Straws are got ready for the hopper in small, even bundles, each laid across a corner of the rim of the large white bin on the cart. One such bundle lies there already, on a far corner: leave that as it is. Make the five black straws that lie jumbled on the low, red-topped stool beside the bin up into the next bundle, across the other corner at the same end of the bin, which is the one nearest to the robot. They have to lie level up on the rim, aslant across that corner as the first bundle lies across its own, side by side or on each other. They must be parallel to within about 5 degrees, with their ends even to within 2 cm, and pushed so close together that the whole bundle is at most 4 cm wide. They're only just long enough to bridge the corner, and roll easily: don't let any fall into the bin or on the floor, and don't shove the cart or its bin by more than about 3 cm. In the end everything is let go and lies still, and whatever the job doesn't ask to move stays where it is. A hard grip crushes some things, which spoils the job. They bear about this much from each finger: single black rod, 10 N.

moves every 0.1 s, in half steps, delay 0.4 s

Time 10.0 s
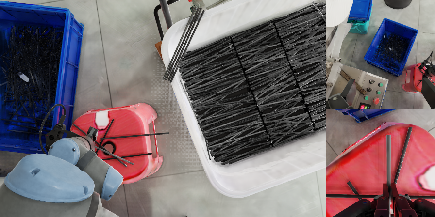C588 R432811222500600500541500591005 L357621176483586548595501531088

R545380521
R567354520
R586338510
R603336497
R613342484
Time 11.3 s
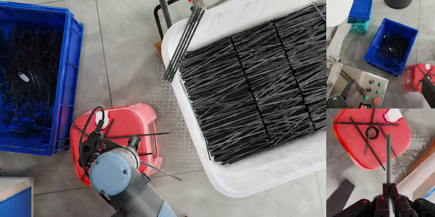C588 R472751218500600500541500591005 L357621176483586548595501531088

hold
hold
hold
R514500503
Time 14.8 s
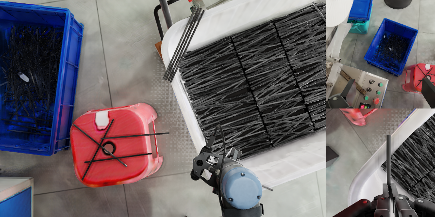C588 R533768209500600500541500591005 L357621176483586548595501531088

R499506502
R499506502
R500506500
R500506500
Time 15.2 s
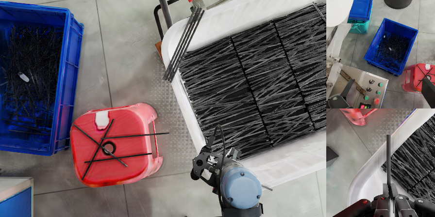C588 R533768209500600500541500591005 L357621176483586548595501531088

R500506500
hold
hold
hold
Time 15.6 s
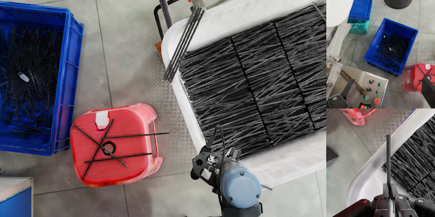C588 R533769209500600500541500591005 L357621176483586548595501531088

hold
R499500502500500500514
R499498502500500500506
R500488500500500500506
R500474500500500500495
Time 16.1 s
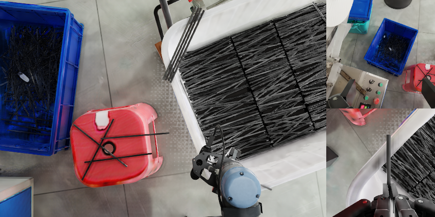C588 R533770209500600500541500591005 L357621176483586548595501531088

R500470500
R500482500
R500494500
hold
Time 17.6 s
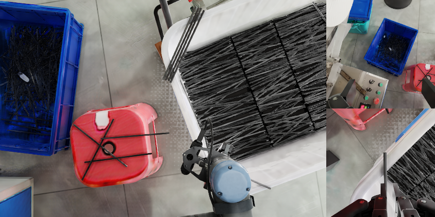C588 R524764214500600500541500591011 L357621176483586548595501531088

R279446496
R298446475
R327450464
R366460461
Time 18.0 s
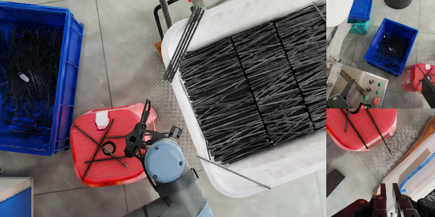C588 R490757224501600500541500591011 L357621176483586548595501531088

R415474472
R462488485
R490496497
hold
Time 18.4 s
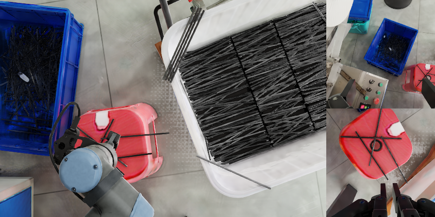C588 R455748220501600500541500591011 L357621176483586548595501531088

hold
hold
R498508503
R498528515500494500500
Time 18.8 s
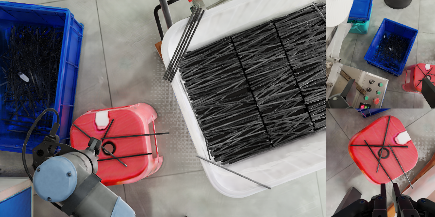C588 R447746217500600500541500591011 L357621176483586548595501531088

R498562529500486500500
R501594539500476500500
R507624545500470500500
R516646544500466500500
R528664539500466500500
R540670530500466500500
R550670517500466500500
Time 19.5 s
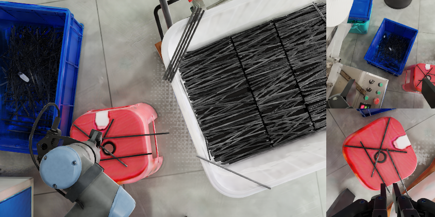C588 R447757222500600500532500595011 L357621176483586548595501531088

R554658506498468499500
R556638495498472499500
R546606492500478500500
R533568491500486500500
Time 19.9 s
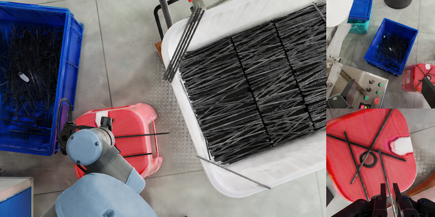C588 R452786229500600500510500599011 L357621176483586548595501531088

R515530495
R505508499
hold
hold
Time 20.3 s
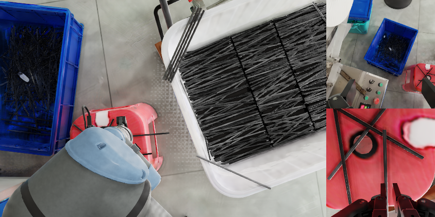C588 R461810229500600500493500600011 L357621176483586548595501531088

hold
R503506499
R503508499
R502510501
R502506501
R502506501
R500506500
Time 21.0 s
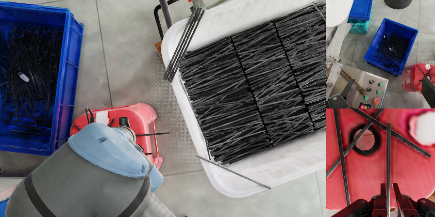C588 R462812228500600500492500600011 L357621176483586548595501531088

R500506500
R500506500
R500506500
R500506500
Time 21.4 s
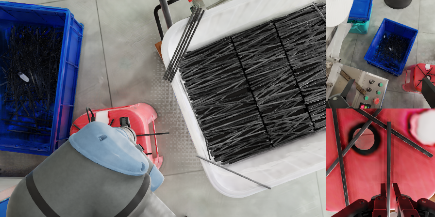C588 R462813228500600500492500600011 L357621176483586548595501531088

R499506502
R499506502
R499506502
R500506500
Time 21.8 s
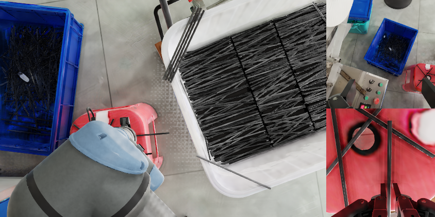C588 R462815228500600500492500600011 L357621176483586548595501531088

R500506500
R500506500
R500504500
hold
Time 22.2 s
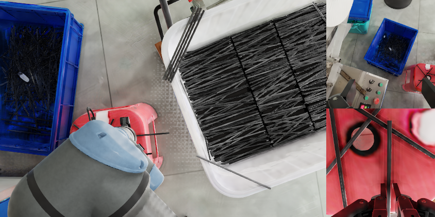C588 R462816229500600500492500600011 L357621176483586548595501531088

hold
hold
hold
R500500500500500500494
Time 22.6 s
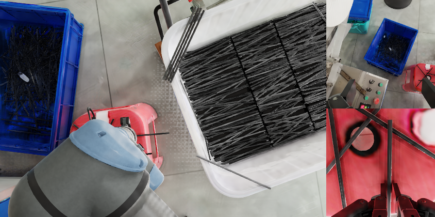C588 R462816228500600500492500600011 L357621176483586548595501531088

R500500500500500500494
R500500500500500500494
hold
R500488500
R500476500
R500466500
R499464502
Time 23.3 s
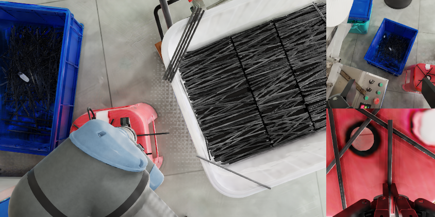C588 R462816228500600500492500600005 L357621176483586548595501531088

R499474502
R490486506
R482496508
R475496511
R478496510
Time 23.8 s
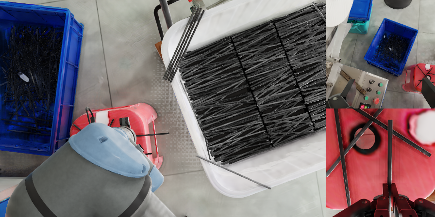C588 R462811228500600500492500600005 L357621176483586548595501531088

R481496510
R482496511
R483496509
R487496506
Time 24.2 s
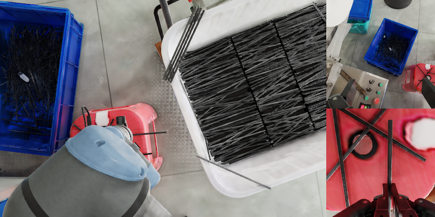C588 R459810230500600500492500600005 L357621176483586548595501531088

R492502502
R496506502
R499510502
R500510500
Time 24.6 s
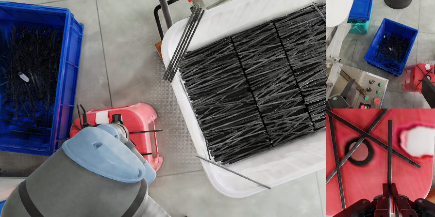C588 R457810231500600500492500600005 L357621176483586548595501531088

R500508500
R500508500
R500508500
R500508500
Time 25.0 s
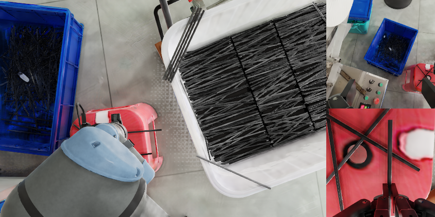C588 R456811231500600500492500600005 L357621176483586548595501531088

R500506500
R500504500
R500504500
R500506500
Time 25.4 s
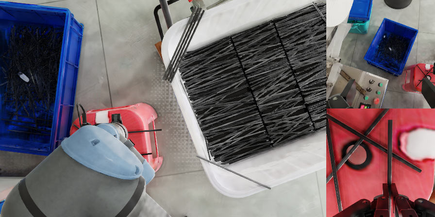C588 R456813231500600500492500600005 L357621176483586548595501531088

R500506500
R500506500
R499506502
R500506500
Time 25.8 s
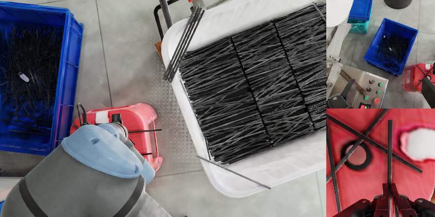C588 R456814231500600500492500600005 L357621176483586548595501531088

R500506500
R500504500
hold
hold
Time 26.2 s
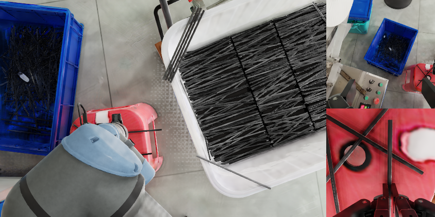C588 R456815231500600500492500600005 L357621176483586548595501531088

hold
hold
hold
R501502498500500500514
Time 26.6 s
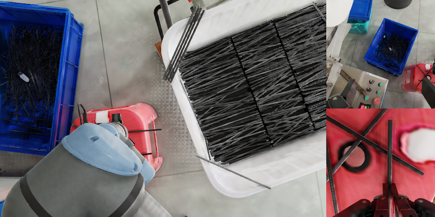C588 R456815231500600500492500600005 L357621176483586548595501531088

R501500498500500500506
R500502500500500500505
R500504500500500500494
R500504500
R500506500
hold
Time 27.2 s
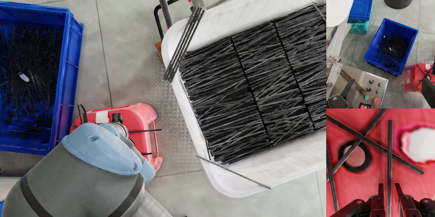C588 R456816231500600500492500600014 L357621176483586548595501531088

hold
hold
hold
R500500500500518500500
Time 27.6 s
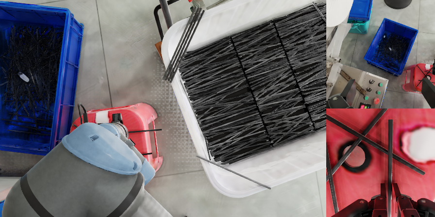C588 R456816231500600500492500600011 L357621176483586548595501531088

R500500500500538500500
R500500500500552500500
R500500500500550500500
R500500500500550500500
R500500500500550500500
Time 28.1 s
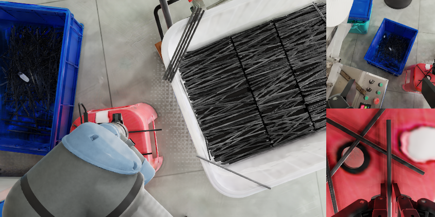C588 R456816231500600500498500600011 L357621176483586548595501531088

R500500500500552500500
R500500500500550500500
R502500501500550500500
R502500501500550500500
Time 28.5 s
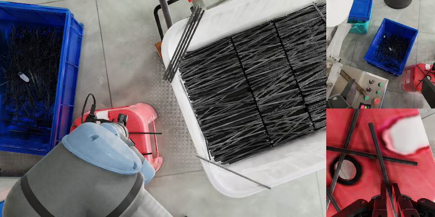C588 R456816231500600500530500595011 L357621176483586548595501531088

R502500501500498500500
R500500500500444500500
R500500500500440500500
R500500500500476500500
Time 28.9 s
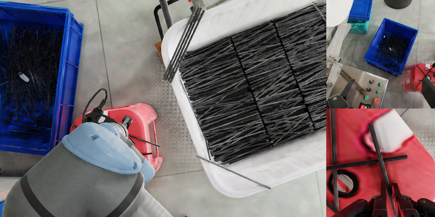C588 R456816231500600500559500581011 L357621176483586548595501531088

hold
hold
R500500500500500500494
R500500500500500500494
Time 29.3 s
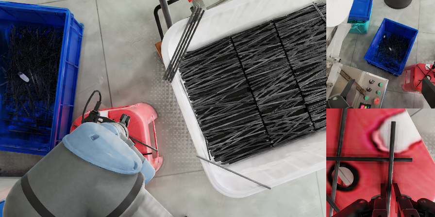C588 R456816231500600500541500591011 L357621176483586548595501531088

R500500500500500500494
hold
R500488500
R500476500
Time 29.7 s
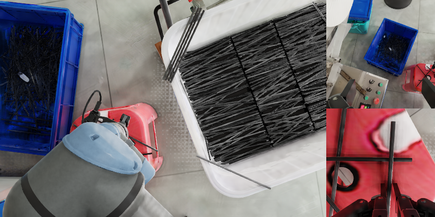C588 R456816231500600500542500591008 L357621176483586548595501531088

R500472500
R499482502
R499492502
hold
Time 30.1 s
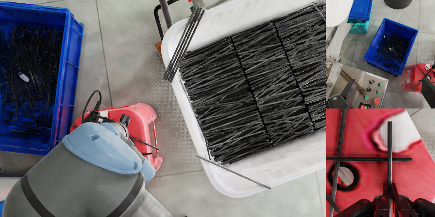C588 R456816231500600500542500591005 L357621176483586548595501531088

hold
hold
hold
hold
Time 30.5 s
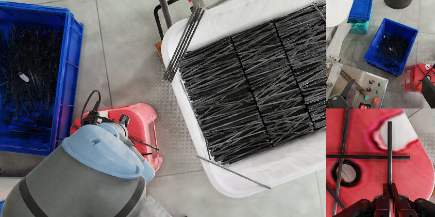C588 R456813231500600500542500591005 L357621176483586548595501531088

hold
R499490502
R501462507
R504424514
R512384516
R520358514
R529340505
R540336495
R551338483
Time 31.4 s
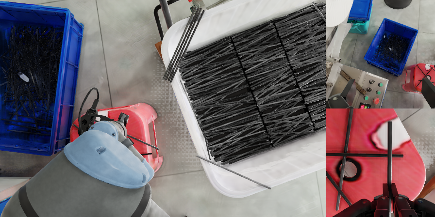C588 R456804233500600500542500591005 L357621176483586548595501531088

R556350474
R557370468
R553396463
R544424467
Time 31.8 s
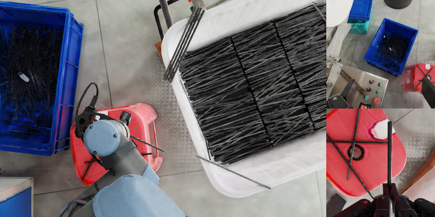C588 R462775233500600500542500591005 L357621176483586548595501531088

R528454479
R512480491
R504496498
hold
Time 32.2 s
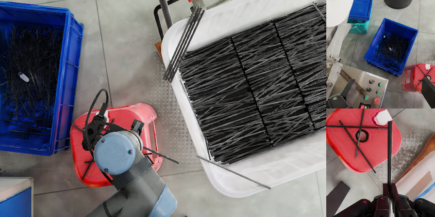C588 R473752227500600500542500591005 L357621176483586548595501531088

hold
hold
R518508501
R568524502
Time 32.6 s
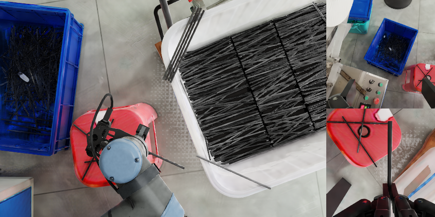C588 R475748225500600500542500591005 L357621176483586548595501531088

R634548496
R689564479
R713568453
R713564428
R688554412
R646540413
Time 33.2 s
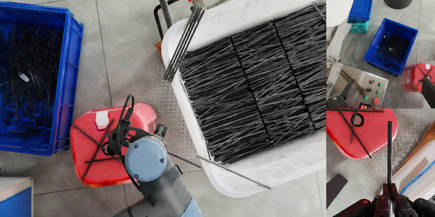C588 R491753225500600500542500591005 L357621176483586548595501531088

R591524437
R540510470
R509504492
hold
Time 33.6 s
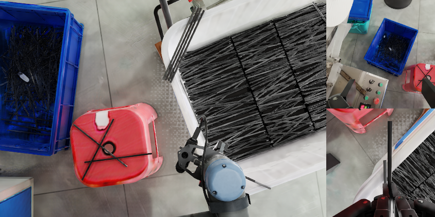C588 R527764212500600500542500591005 L357621176483586548595501531088

hold
hold
hold
R500502500
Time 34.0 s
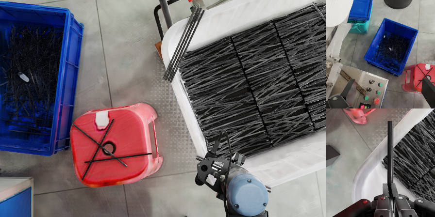C588 R535766206500600500542500591005 L357621176483586548595501531088

R500504500
R500506500
R500506500
R501506503
R501506503
R501506503
R500506500
R501504503
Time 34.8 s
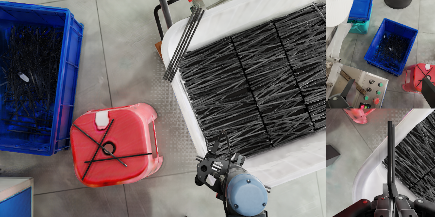C588 R535767206500600500542500591005 L357621176483586548595501531088

R501504503
R501506503
R500506500
hold
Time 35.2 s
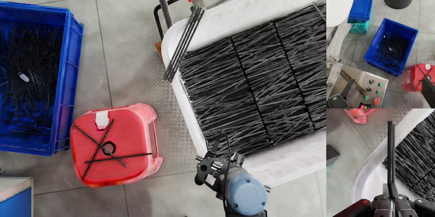C588 R535768206500600500542500591005 L357621176483586548595501531088

hold
hold
hold
R502500501500500500514
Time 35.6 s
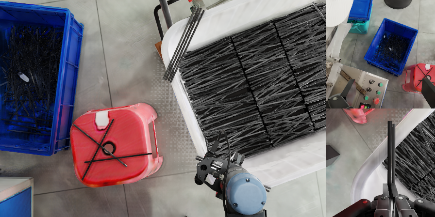C588 R535769206500600500542500591005 L357621176483586548595501531088

R500500500500500500506
R500488500500500500506
R500476500500500500495
R500470500
R500482500
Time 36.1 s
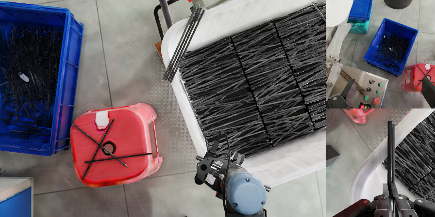C588 R535769206500600500542500591011 L357621176483586548595501531088

R500494500
hold
hold
R492498507500498500500
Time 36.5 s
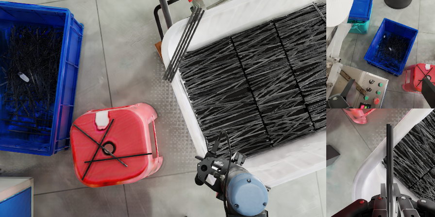C588 R535766207500600500542500591011 L357621176483586548595501531088

R466494524500490500500
R425486551500480500500
R381478572500468500500
R343470578500460500500
R310464571502454501500
R285456555502452501500
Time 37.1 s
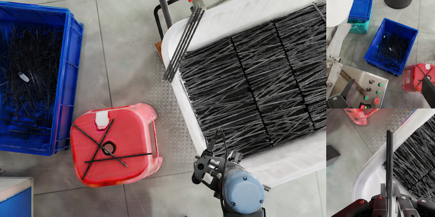C588 R532765209500600500538500592011 L357621176483586548595501531088

R272450533502452501500
R272444508500454500500
R289444486500458500500
R319448471500462500500
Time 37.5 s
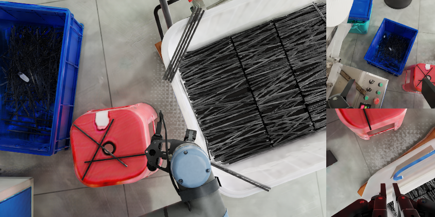C588 R502760222500600500514500599011 L357621176483586548595501531088

R360458467500470500500
R413472476500482500500
R460486489500492500500
R490496497
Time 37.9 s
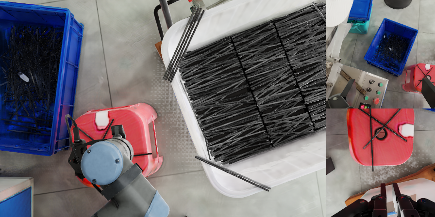C588 R462750223500600500485500599011 L357621176483586548595501531088

hold
hold
hold
hold
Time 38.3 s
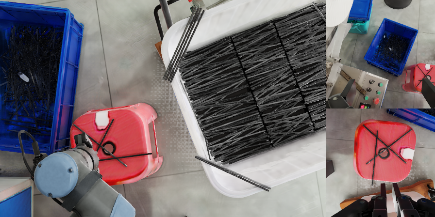C588 R447746219500600500474500597011 L357621176483586548595501531088

R496506502500498500500
R487526511500488500500
R475558523500476500500
R466590531500462500500
R464620535500454500500
R468644532500446500500
R475662527500442500500
R486672520500440500500
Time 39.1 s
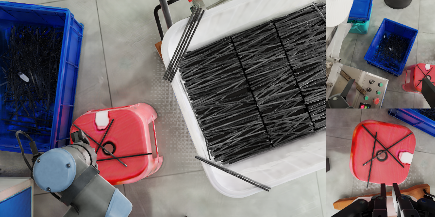C588 R444752222500600500464500593011 L357621176483586548595501531088

R497672510500442500500
R507662499500448500500
R513640494498456499500
R517610491498466499500
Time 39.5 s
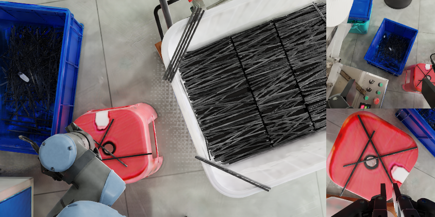C588 R439778227500600500435500576011 L357621176483586548595501531088

R513570494500478500500
R507532495500490500500
R503510499
hold
